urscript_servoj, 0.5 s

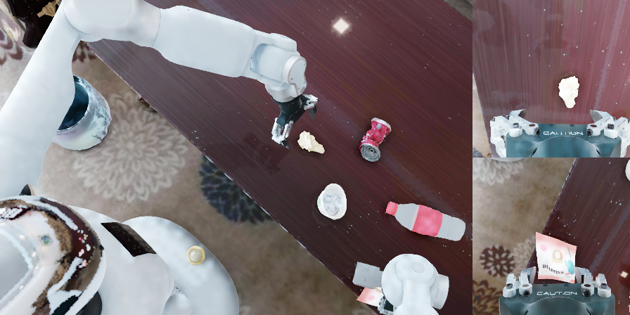R joints -121 -22 64 103 -3 -7 -59, 400 -432 602, 7 -16 -98, 90 43 0, 62. L joints -34 -71 88 -72 120 -31 -41, 545 -34 603, 2 -38 -93, 100 4 0, 100. Camera 177 -161 1765, 18 17 -97, 69 -72 0
servoj([-2.1153, -0.3803, 1.1116, 1.7924, -0.0466, -0.1253, -1.0292]) # right
rq_move(98) # right
servoj([-0.5933, -1.2322, 1.5285, -1.2645, 2.1014, -0.5437, -0.7069]) # left
rq_move(3) # left

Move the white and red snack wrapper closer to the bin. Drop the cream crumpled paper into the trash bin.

servoj([-2.1112, -0.3810, 1.1142, 1.7926, -0.0438, -0.1246, -1.0302]) # right
rq_move(97) # right
servoj([-0.6147, -1.2979, 1.6039, -1.1285, 2.1137, -0.4588, -0.8111]) # left
rq_move(1) # left
